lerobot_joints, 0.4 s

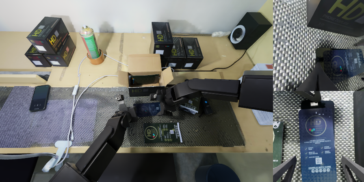R joints -50 35 97 -82 -38 28 25, 449 -101 31, -1 46 -89, 100 3 0, 84. L joints -7 -7 -34 92 38 25 -29, 439 26 17, 60 -38 -71, 0 -88 47, 0. Torso joints 14. Base. Camera 218 26 624, 48 -3 -88, -3 -100 2
{"right_j1.pos": -49.7, "right_j2.pos": 35.4, "right_j3.pos": 97.3, "right_j4.pos": -81.7, "right_j5.pos": -37.6, "right_j6.pos": 27.5, "right_j7.pos": 25.2, "right_grip.pos": 84, "left_j1.pos": -6.6, "left_j2.pos": -7.4, "left_j3.pos": -33.8, "left_j4.pos": 92.1, "left_j5.pos": 38.2, "left_j6.pos": 25.4, "left_j7.pos": -28.7, "left_grip.pos": 0, "t1.pos": 13.7, "forward.pos": 0.0, "left.pos": 0.0, "turn_left.pos": 0.0}

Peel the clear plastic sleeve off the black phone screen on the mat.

{"right_j1.pos": -51.2, "right_j2.pos": 36.4, "right_j3.pos": 98.5, "right_j4.pos": -80.5, "right_j5.pos": -36.1, "right_j6.pos": 30.3, "right_j7.pos": 24.7, "right_grip.pos": 85, "left_j1.pos": -6.6, "left_j2.pos": -7.4, "left_j3.pos": -33.8, "left_j4.pos": 92.1, "left_j5.pos": 38.2, "left_j6.pos": 25.4, "left_j7.pos": -28.7, "left_grip.pos": 0, "t1.pos": 13.7, "forward.pos": 0.0, "left.pos": 0.0, "turn_left.pos": 0.0}
